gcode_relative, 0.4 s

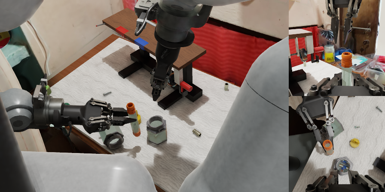R 404 -104 209, 4 26 -97, 99 -14 0, 22. L 380 -40 153, 15 -97 -21, -99 -15 1, 20. Camera -123 -199 736, 69 16 -70, 12 -99 -12

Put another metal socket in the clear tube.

T1 G91 G1 X14.9 Y-41.9 Z-16.3 A-0.2 B-0.1 C-5.6 S22.8
T2 G91 G1 X0.0 Y0.0 Z0.0 A0.0 B0.0 C0.0 S7.0
